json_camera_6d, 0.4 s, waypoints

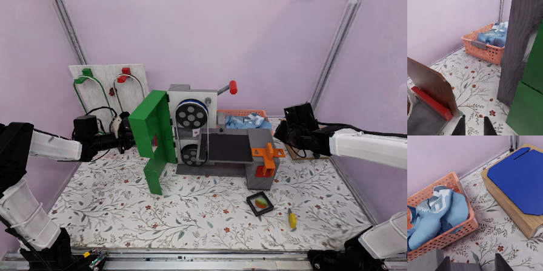R 307 -13 736, 12 -14 98, 89 46 -5, 42. L -254 0 770, 79 -19 58, 58 55 -60, 20. Camera 647, -1 -77 -64
{"right": {"position": [0.307, -0.013, 0.736], "rotation": [0.443, -0.879, -0.178, 0.888, 0.457, -0.046], "gripper": 0.042}, "left": {"position": [-0.254, 0.000, 0.770], "rotation": [0.207, -0.809, -0.550, 0.577, 0.555, -0.600], "gripper": 0.020}}

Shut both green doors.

{"right": {"position": [0.350, 0.007, 0.753], "rotation": [0.320, -0.934, -0.161, 0.945, 0.326, -0.012], "gripper": 0.042}, "left": {"position": [-0.240, 0.047, 0.763], "rotation": [0.244, -0.806, -0.539, 0.383, 0.591, -0.710], "gripper": 0.000}}
